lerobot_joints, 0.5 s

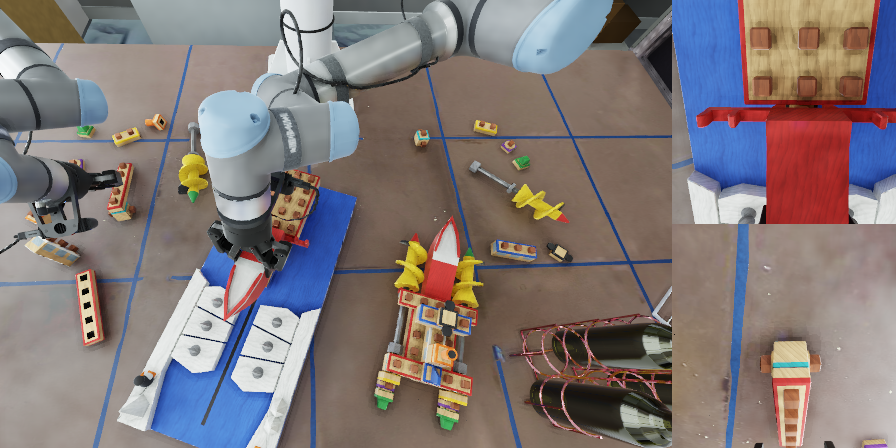R joints 52 -74 98 -118 136 14, 398 -466 92, -50 -10 -86, 19 -98 0, 50. L joints -35 -163 -53 -107 -102 133, 621 -109 143, 25 -9 -96, 34 94 0, 56. Camera 795 8 705, -42 7 -91, 6 100 5
{"right_j1.pos": 52.2, "right_j2.pos": -73.9, "right_j3.pos": 98.0, "right_j4.pos": -118.0, "right_j5.pos": 136.2, "right_j6.pos": 14.5, "right_grip.pos": 57, "left_j1.pos": -35.4, "left_j2.pos": -163.4, "left_j3.pos": -52.5, "left_j4.pos": -106.9, "left_j5.pos": -102.0, "left_j6.pos": 132.8, "left_grip.pos": 64}

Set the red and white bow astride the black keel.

{"right_j1.pos": 52.2, "right_j2.pos": -73.9, "right_j3.pos": 98.0, "right_j4.pos": -118.0, "right_j5.pos": 136.2, "right_j6.pos": 14.5, "right_grip.pos": 57, "left_j1.pos": -34.9, "left_j2.pos": -163.2, "left_j3.pos": -50.8, "left_j4.pos": -108.4, "left_j5.pos": -102.2, "left_j6.pos": 132.4, "left_grip.pos": 19}
